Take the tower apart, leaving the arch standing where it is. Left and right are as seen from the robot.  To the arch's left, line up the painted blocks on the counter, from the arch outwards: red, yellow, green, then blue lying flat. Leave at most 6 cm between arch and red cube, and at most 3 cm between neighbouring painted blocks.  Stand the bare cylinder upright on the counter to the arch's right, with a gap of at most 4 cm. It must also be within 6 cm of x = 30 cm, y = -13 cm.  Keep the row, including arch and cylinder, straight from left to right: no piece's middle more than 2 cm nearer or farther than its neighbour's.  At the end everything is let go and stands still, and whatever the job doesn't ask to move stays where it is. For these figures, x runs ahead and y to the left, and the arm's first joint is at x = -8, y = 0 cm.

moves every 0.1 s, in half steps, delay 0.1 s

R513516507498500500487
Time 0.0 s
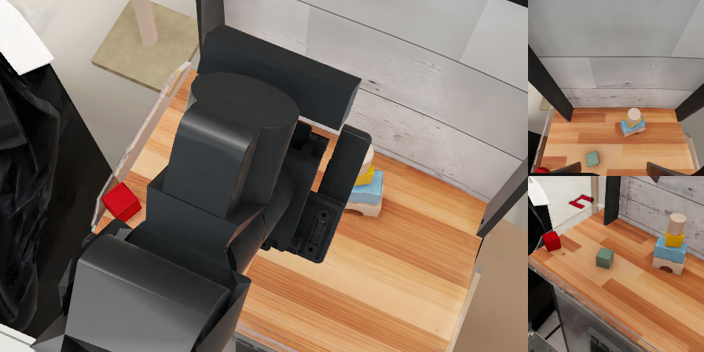C568 R505638308532564570591500459072

R523532516498500501487
R537554526495500503493
R548580532491500504507
R542586531488498505500
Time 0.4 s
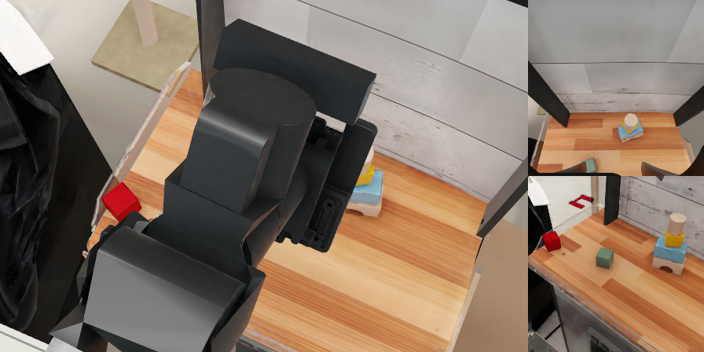C568 R509640310533563571591500458061

R538584530491496504500
R534570529495494503500
R531560526498496501500
R527556523495496503500
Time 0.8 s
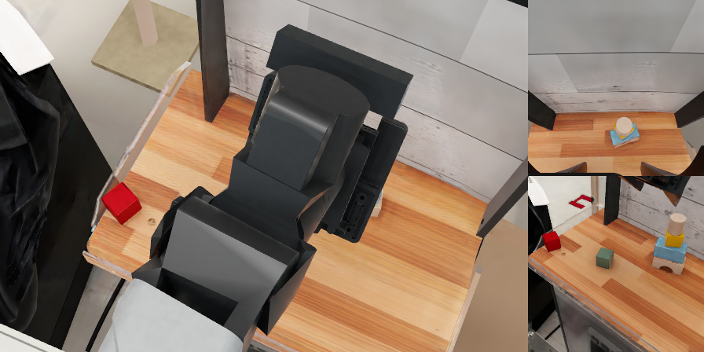C568 R515650314532566568590500457059

R517546515495496503500
R514544512495496503500
R511540507495496503500
R511544507495496503500
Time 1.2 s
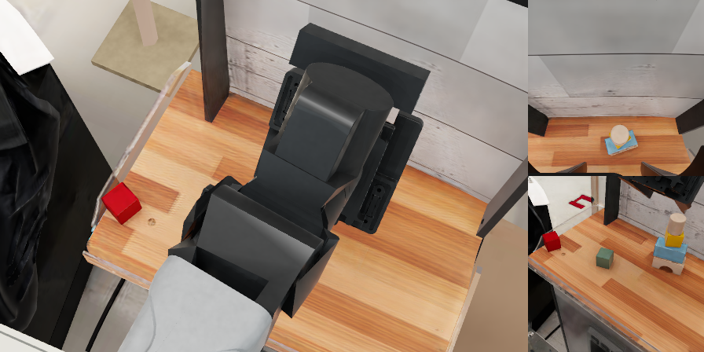C568 R519654317532566568591500458059

R509546504493498504500
R507548504493498504500
R506546501493498504500
R508546502493498504500
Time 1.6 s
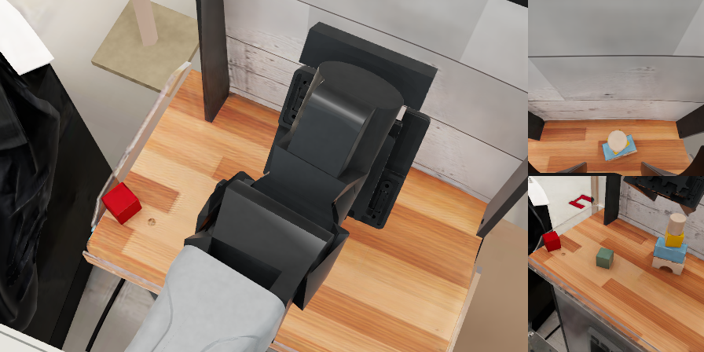C568 R521656319532566568591500458059

R504542499493498504500
R502540499493498504500
R499536496493496504500
R497534495493496504500
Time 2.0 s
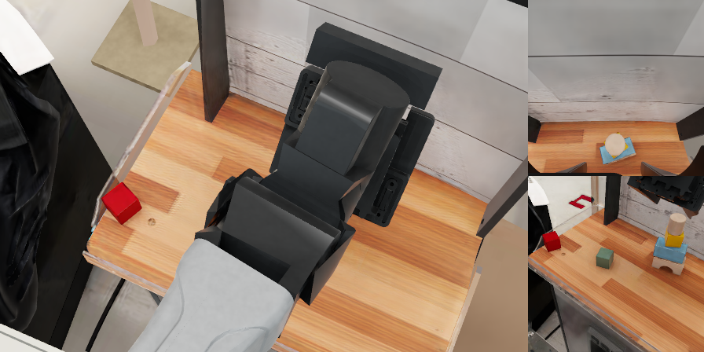C568 R522657320532566568591499458059

R498534493493498504500
R496534493492498506500
R496530493493498504500
R497520495495498503500
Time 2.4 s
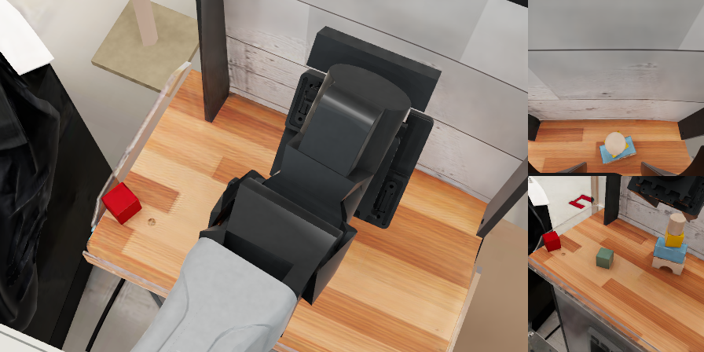C568 R522660319531567567591500459059

R497508497
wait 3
R504508507
R509518515
R515526524
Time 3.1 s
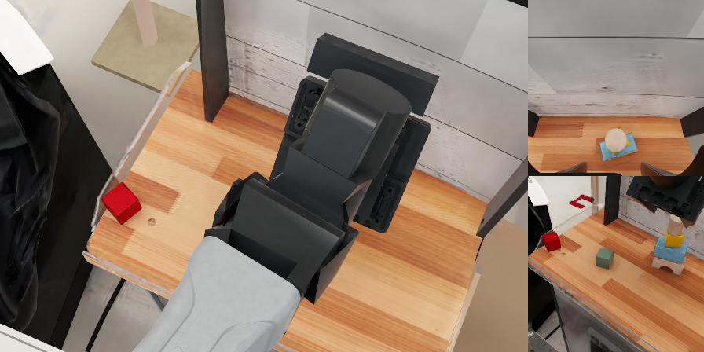C568 R521662319530569566591500459059

R516528527
R513516524
R511506523
R511500523
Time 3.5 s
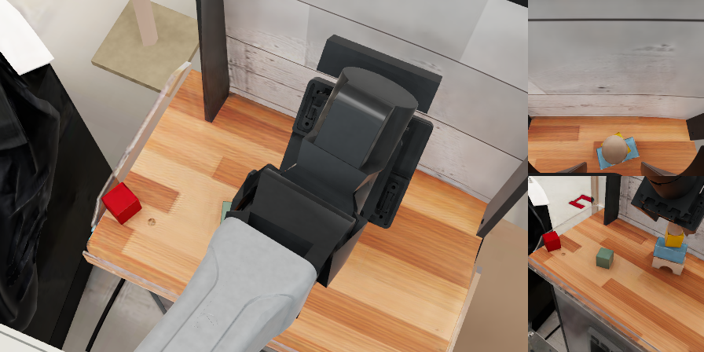C568 R523668322529570565591500459059

R511502523
R509502521
R509500523
R509498523
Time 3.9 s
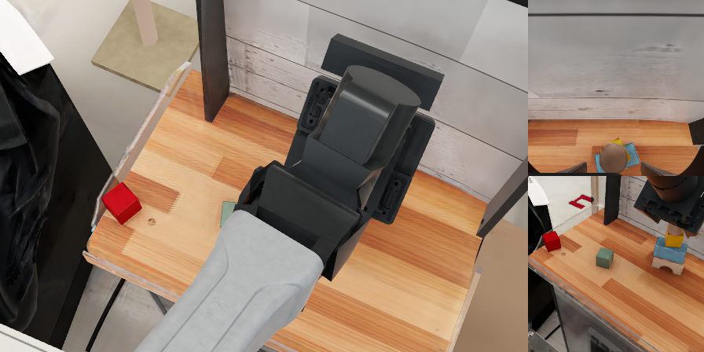C568 R524670323529570565591500459059

R510498525
R509494523
R510488519505502497500
R508482516507502498500
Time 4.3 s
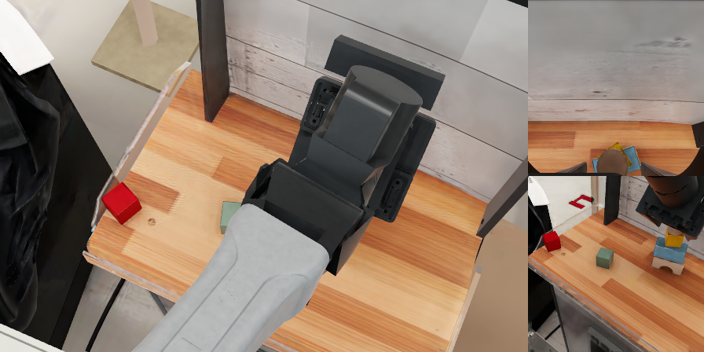C568 R525673324528571565591500459059

R508480516507502498500
R506480516507502498500
R506480516505502497500
R507482514505502497500
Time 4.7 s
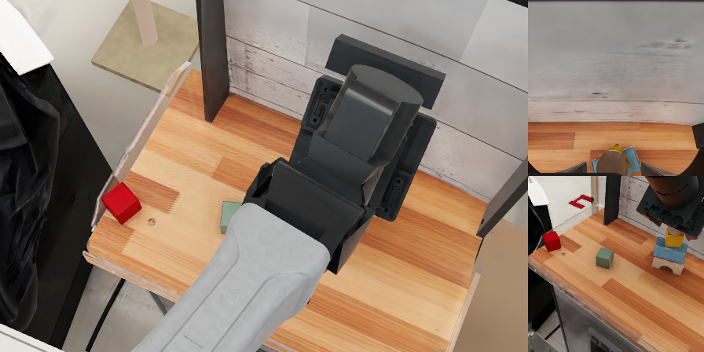C568 R525672325529570565591500459059

R504486509
R501496504
hold
hold
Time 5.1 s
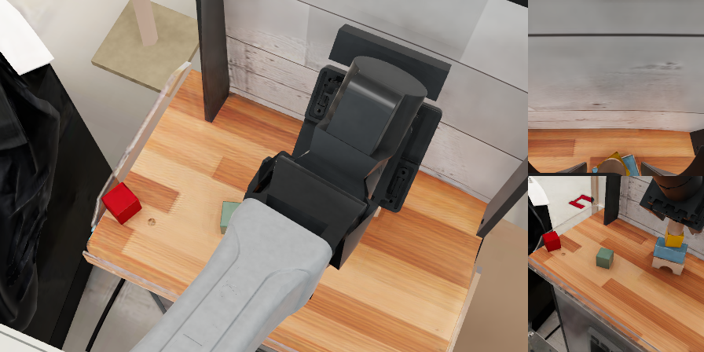C568 R526670326530569566591500459059

R498500500500500500460
R498500500500500500460
R498502500500500500460
R498500500500500500474
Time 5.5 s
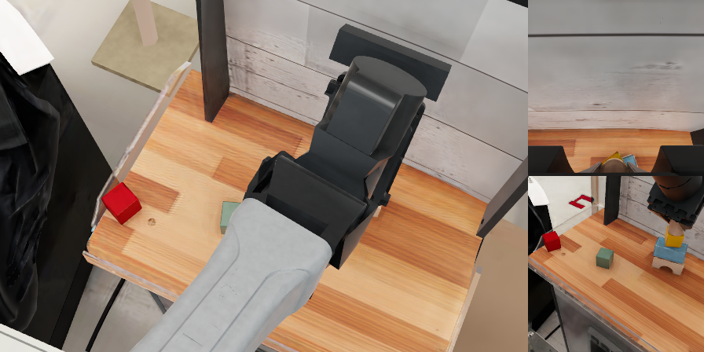C568 R526670327530569566591501459026

R498500500500500500475
R500500500500500500475
R500500498500500500475
R500484498
R500468498
R521454483
R541446467
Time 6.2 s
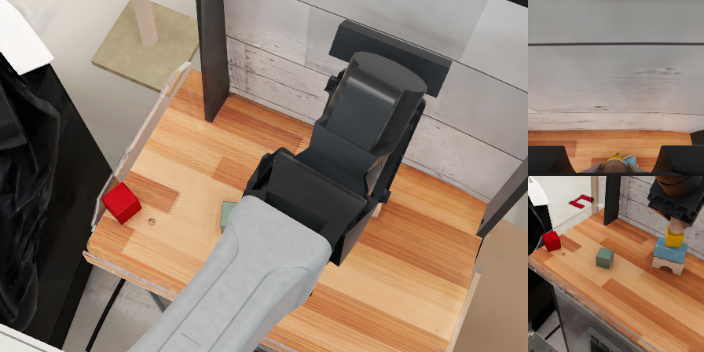C568 R526668327530568567591501459025

R544456455
R556484442
R552510441496494501490
R549524444495492503490
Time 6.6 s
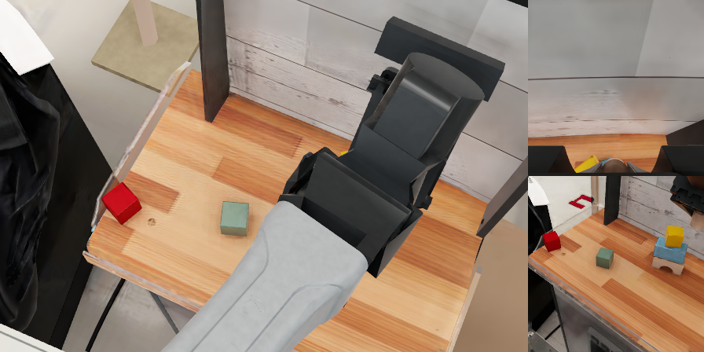C568 R535663323533567566589500455025

R533552457495490503490
R518582469495490503490
R505600481495490505490
R496602491497490503490
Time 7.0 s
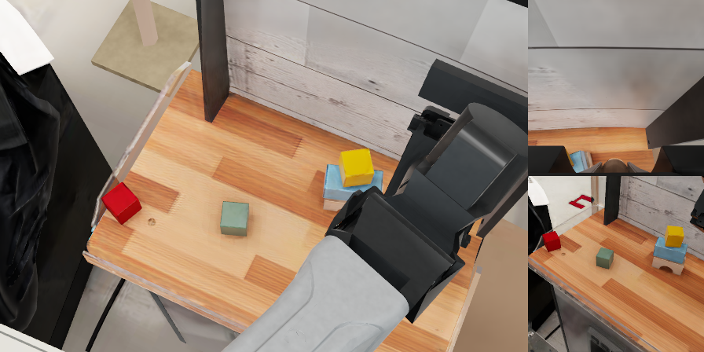C568 R542669316533568565589500455025

R498582500502492500490
R501556504505494497490
R505542505507494496490
R505536505507494496490
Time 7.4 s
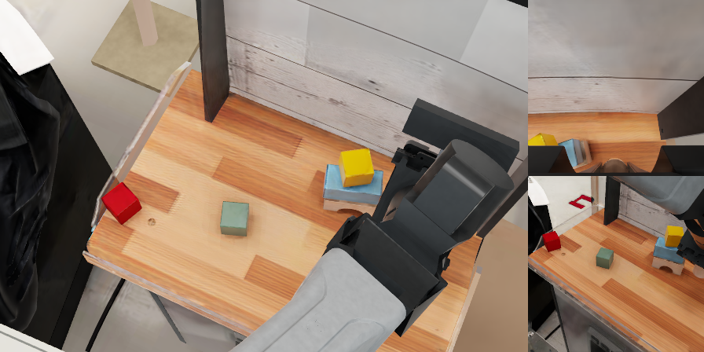C568 R541682315530571564590501457025

R504536501505494497490
R502530500
R500526498
R499524496
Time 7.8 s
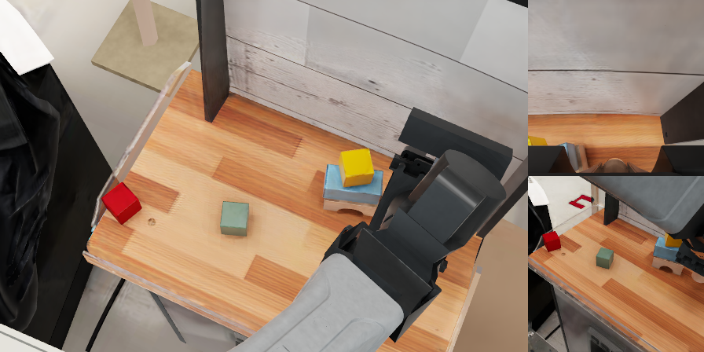C568 R542686316531569566590501457025

R497528495
R496530493
R494532492
R494532490
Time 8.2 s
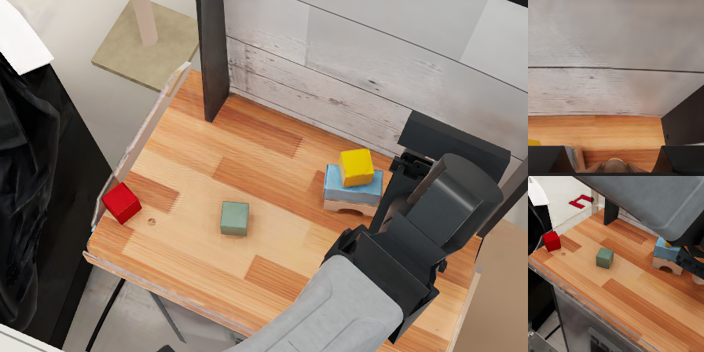C568 R542688316531568566590500457025

R494528490
R496522493
R496516493
R496514493
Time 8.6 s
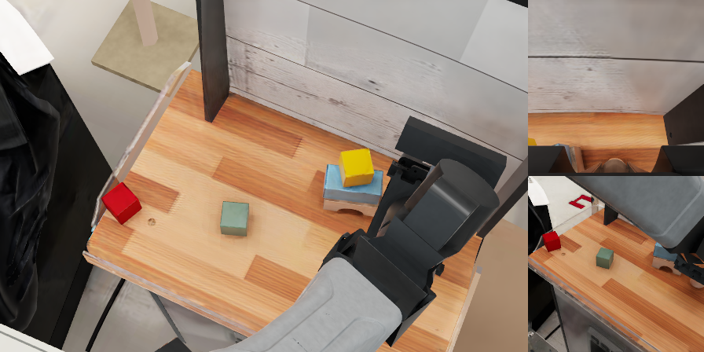C568 R542691316531568566590500457025

R494514492
R494514490
R494514490
R498510493
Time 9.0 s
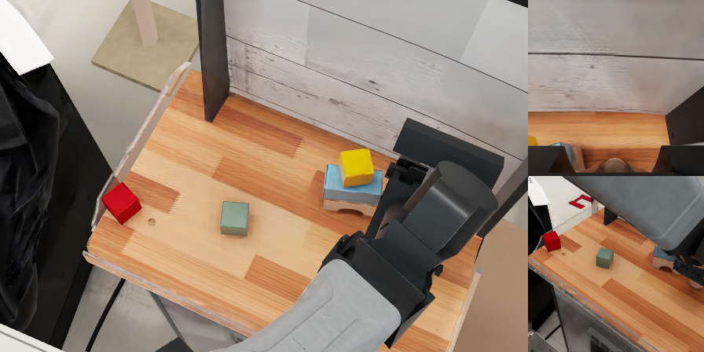C568 R541691316530568567591500459025

R499504496
hold
hold
hold
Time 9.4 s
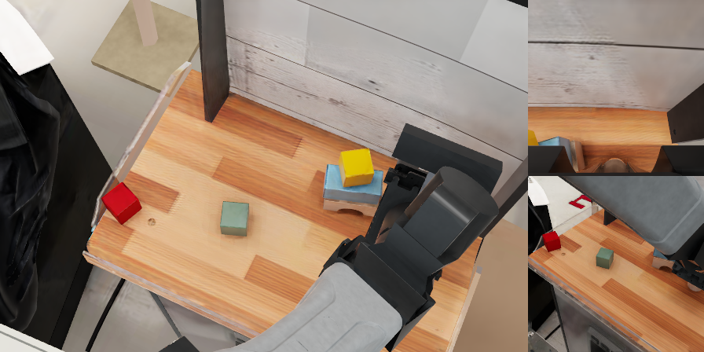C568 R541692315529569567591501460025

R502498499500502500522
R502498499500502500522
R500500500500502500521
R500500500
hold
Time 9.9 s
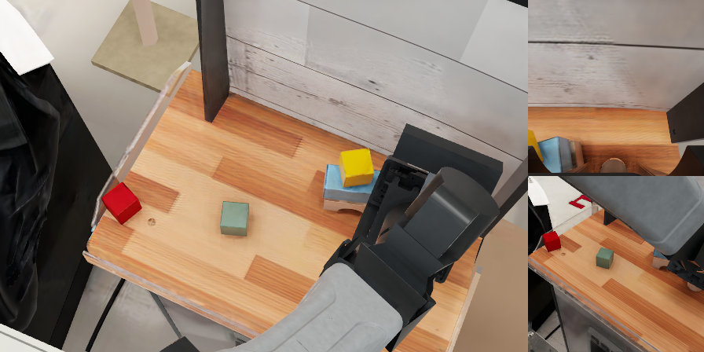C568 R541692315529569567591501459047

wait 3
R498474493
R495452486
R490428483502492499500
R485406484505482497500
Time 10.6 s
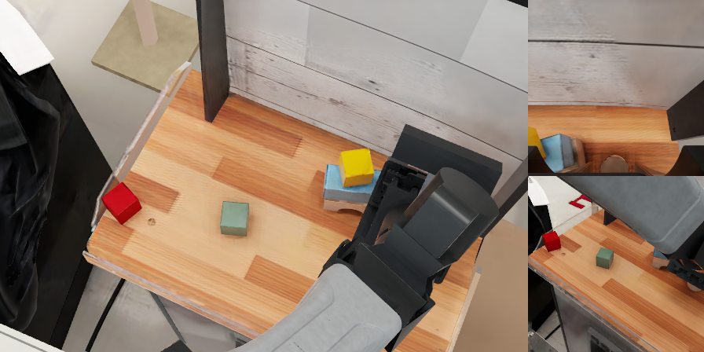C568 R540691314529569566591501459046

R481408495509468496500
R474420506509456496500
R460436513511450497513
R451446515511446499513
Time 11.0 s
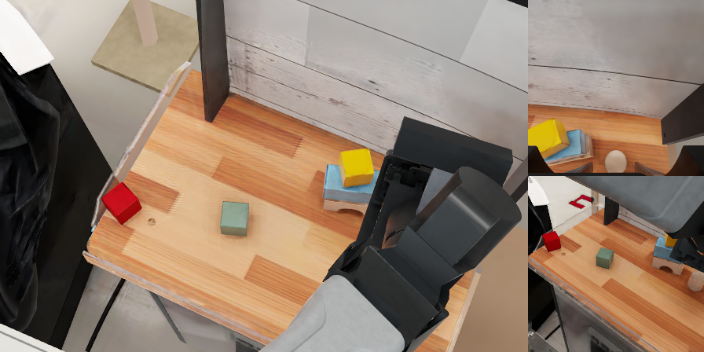C568 R539680313522566572596500470048

R447446516513444499508
R448440520515444500500
R456446518513452497500
R462456513511462499500
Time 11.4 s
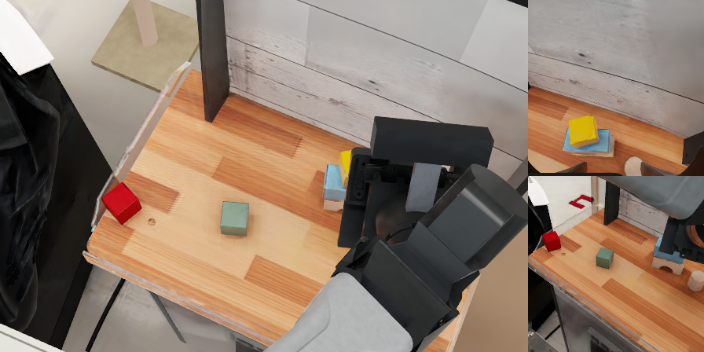C568 R533676315503562578600502494059

R465468508509468498500
R467472508508472500500
R471470509508474500500
R477470509509480498500
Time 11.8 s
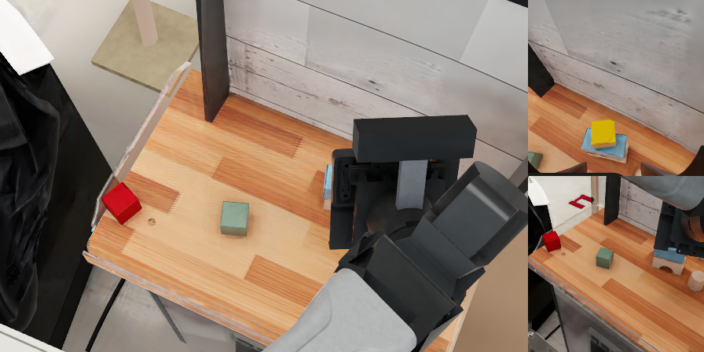C568 R529674316492560580600503508059

R485472509507486498500
R490476506504490499500
R493478504504492499500
R495478505504494499500
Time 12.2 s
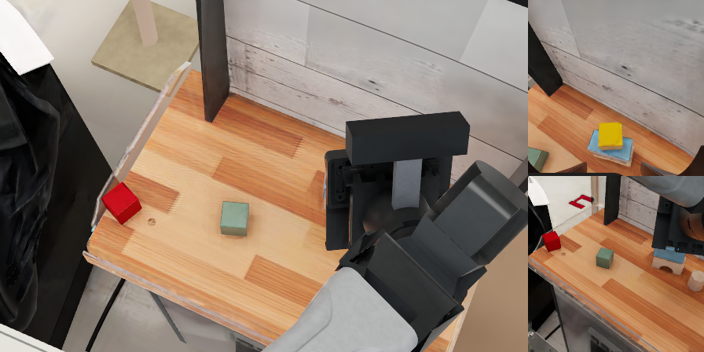C568 R527673317488559580599502513059

R495478505504494499500
R497480505504496499500
R497484503
R498490501
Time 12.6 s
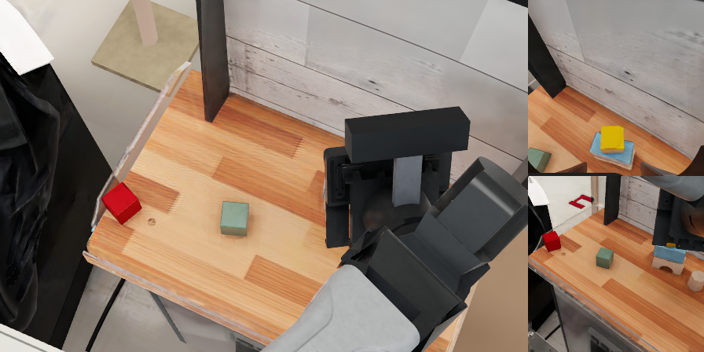C568 R527671317487558581599502515059

R498494500
R500494500
R502494500
hold
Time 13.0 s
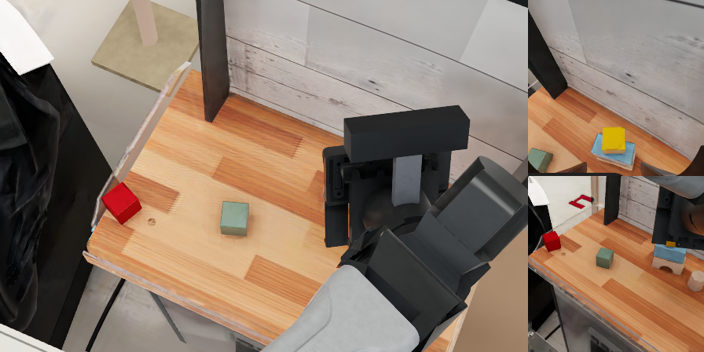C568 R527671317486557581599502515059

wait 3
R498508510
R497516520
R495524530
R495530538
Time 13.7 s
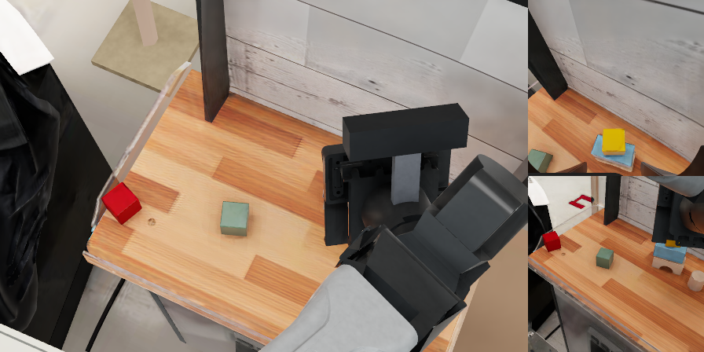C568 R526670318486557581599501516059

R499534531
R502542525495506503500
R507540522493506502500
R505540522496506501500
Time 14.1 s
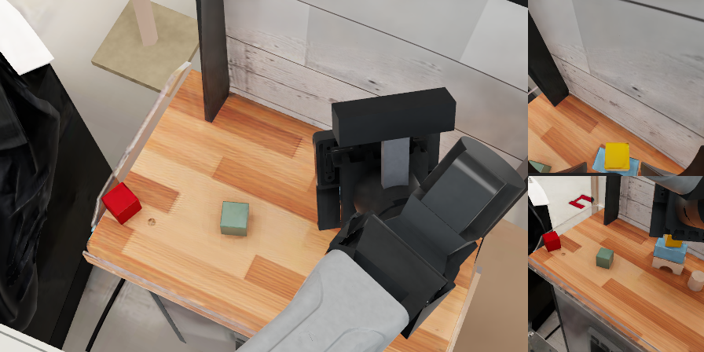C568 R525671322485555582598501517059

R503538519496506501500
R505534520496506501500
R503536519496504501500
R501542519493504502500
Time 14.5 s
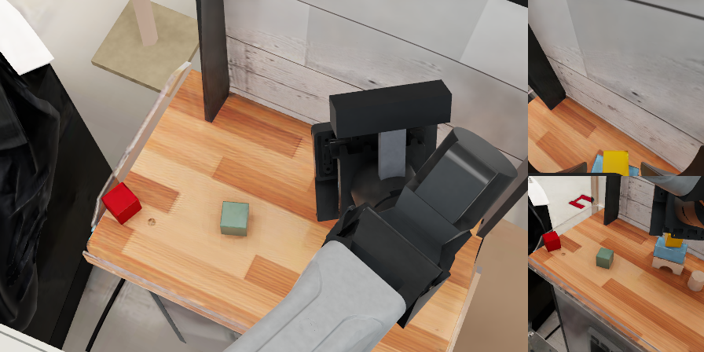C568 R525672325486555582599500517059

R502538517493504502500
R505532514496506501500
R508526510496506501500
R508522508496506501500
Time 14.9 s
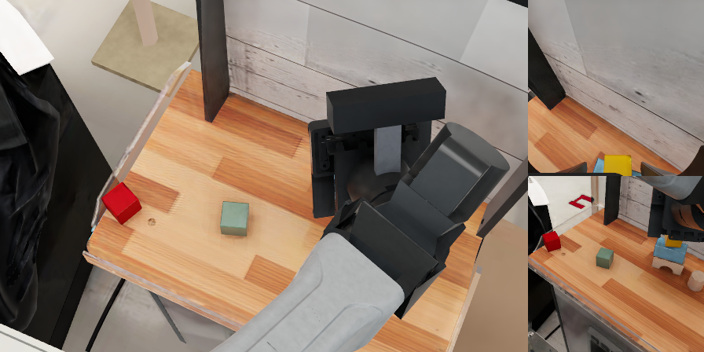C568 R524674326485556582599501517059

R507524506496504501500
R507524506496504501500
R505522505
R501514504
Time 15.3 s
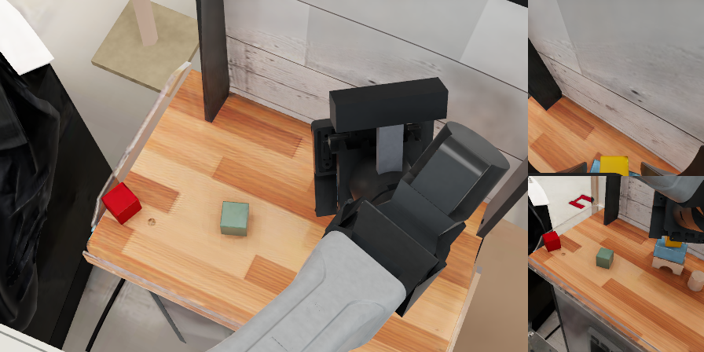C568 R525676327486557581599501516059

R500506502
hold
hold
hold
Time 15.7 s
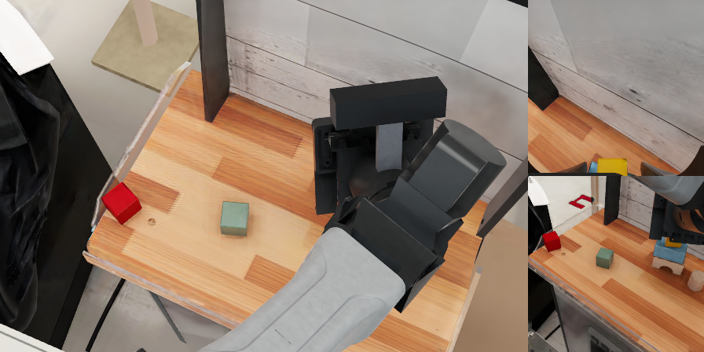C568 R525677327487557581599501515059

R499504498
R499504498
R499502498
R499502498
R499502498
R499502498
R499502498
R499502498
R499502498
R499502498
R499502498
R499502498
R499502498
hold
R499502498500500502460
R499502498500500500460
R499502498500500500460
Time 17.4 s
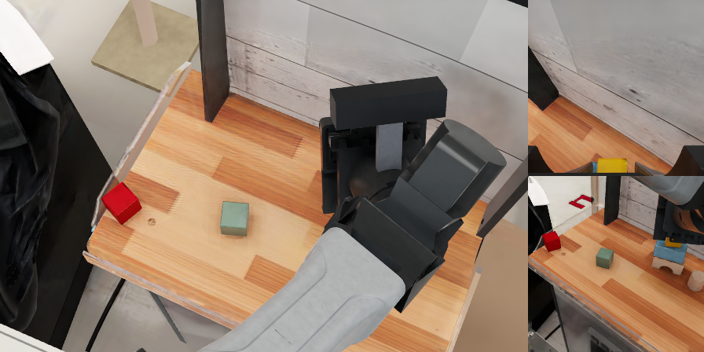C568 R525677327487557581599501515037

R498502500500500500473
R499502498500500500474
R499502498500500500474
R499484498
R498464500
R470454503500508500490
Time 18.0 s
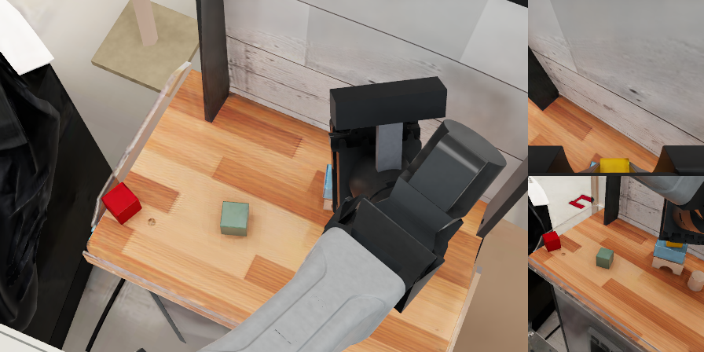C568 R525677327487557581599501515027

R445444507500516500490
R427438511502522499490
R422460516505524497490
R434486518505530495490
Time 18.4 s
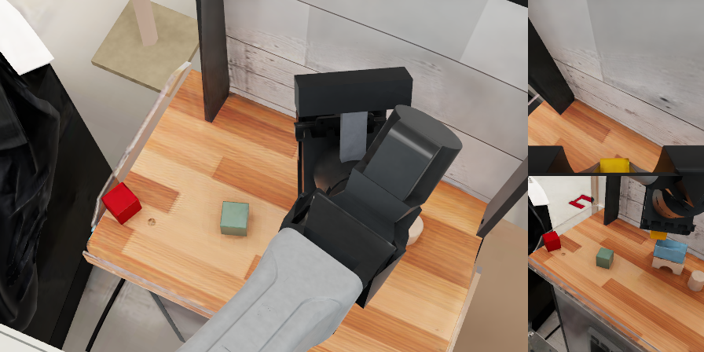C568 R515673327489559580599503511027

R442508518505534495490
R467500518505528495490
R484504521512530493490
R498506526517530490490
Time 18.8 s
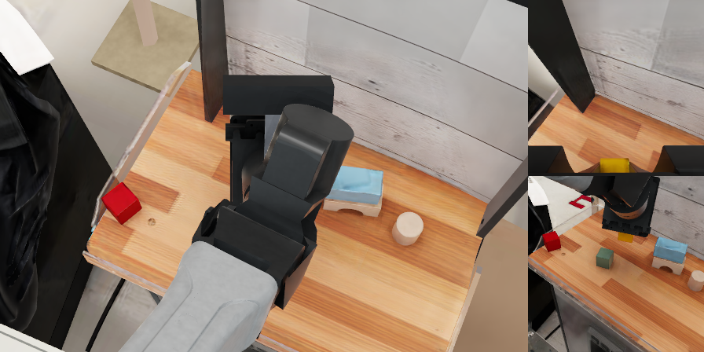C568 R502680327495563577600505503027

R500512523515528489490
R498512524514522493490
R509506529516518492490
R516508527514516493490
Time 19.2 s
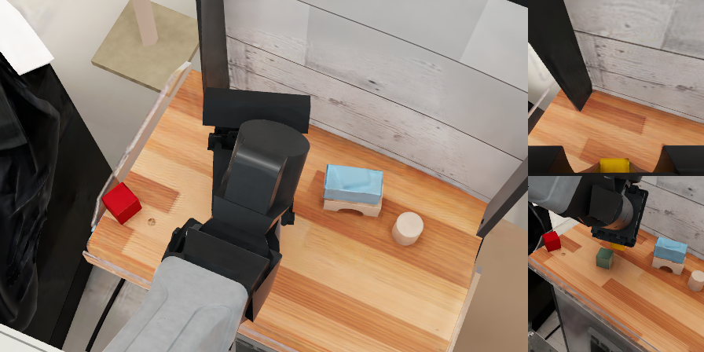C568 R499686327504563578600502493027

R513504522512512495490
R509500521511508497490
R507496522512506495490
R505500520511504497490
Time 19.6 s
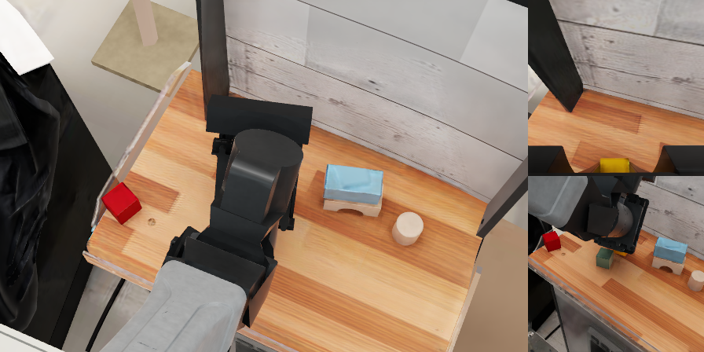C568 R500689327509561579599502488027

R504502517509504496490
R502502517507502498490
R504502517509502496490
R502500517509502496490
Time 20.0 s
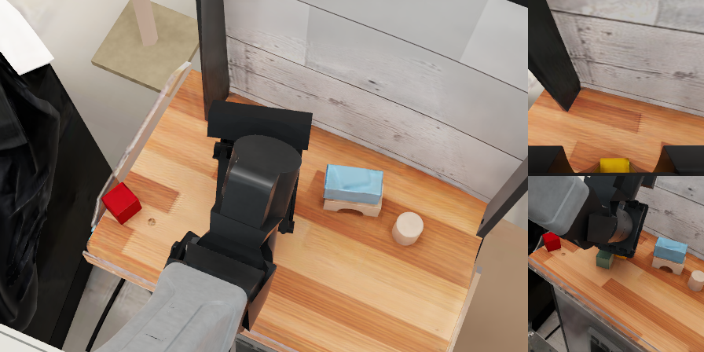C568 R501692328510560579599501487027

R500500515507502498490
R500500510
R500500508
R498500508
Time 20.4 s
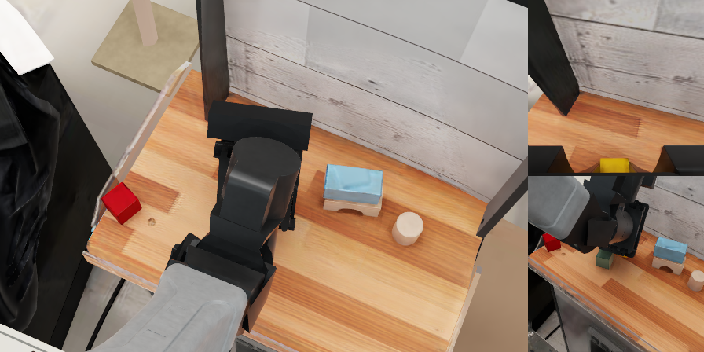C568 R501692329510558581599501487027

R499500506
R499500506
hold
hold
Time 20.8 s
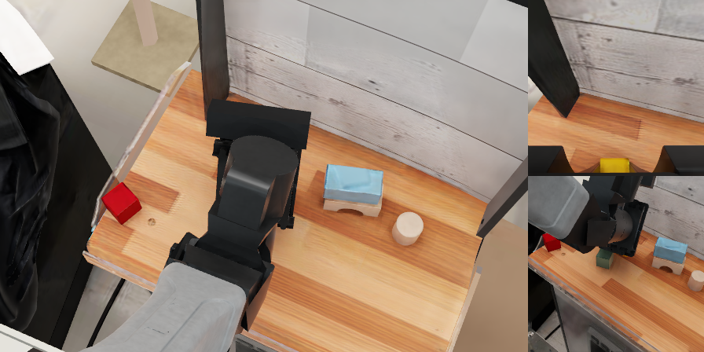C568 R501692330511558581599500486027

hold
hold
R500500500500500500521
R500500500500500500521
R500500500500500500521
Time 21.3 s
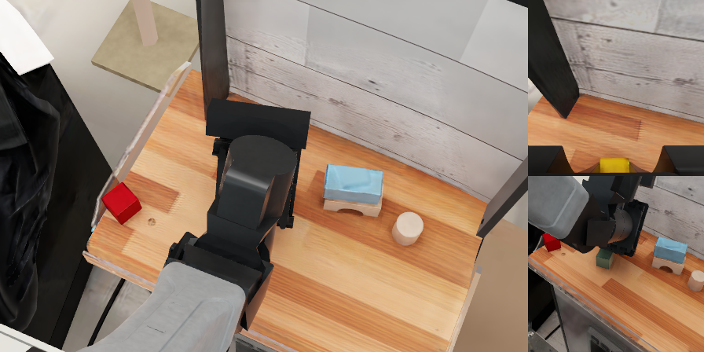C568 R501692330511558581599500486036

hold
R500494500
R500494500
R500494500
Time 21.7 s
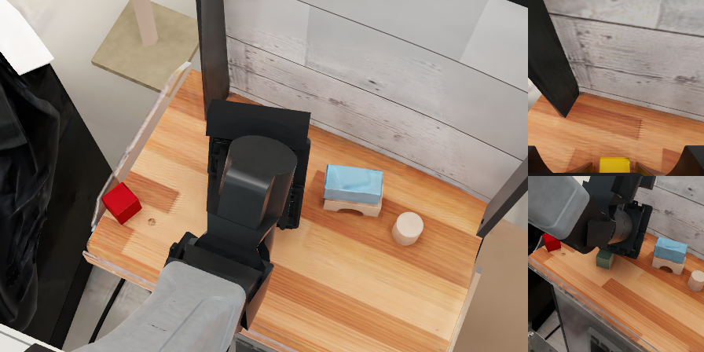C568 R501693330511558581599501486047

R500494502
R499478487
R496460474
R491438454494498500500
R487426443487496501500
R482450434477494502500
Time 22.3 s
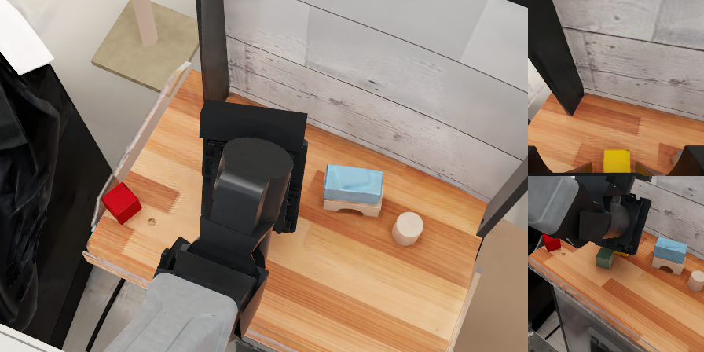C568 R499686326511558581599500486047

R479478437472492503500
R478502439470490503500
R481510444472490503500
R485504459479492501500
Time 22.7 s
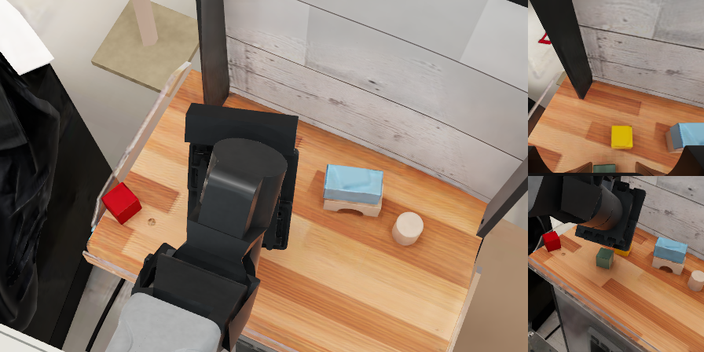C568 R497682318509567574599501488047

R490494473487492501512
R494486482492492498512
R495484486492492498507
R495484488494492499500
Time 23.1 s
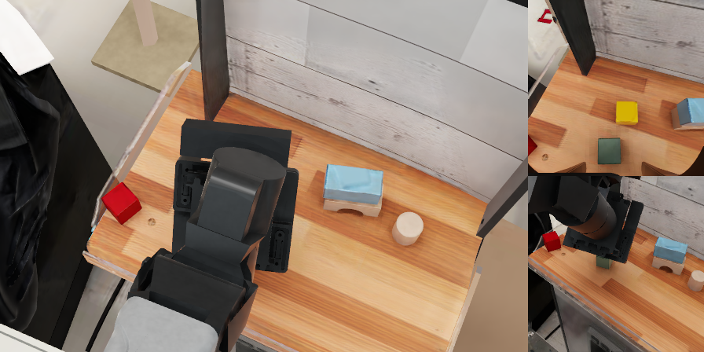C568 R495685312506574567599502490061

R494484490494492499500
R495486488495492497500
R495484495497492497500
R498480501501494496500
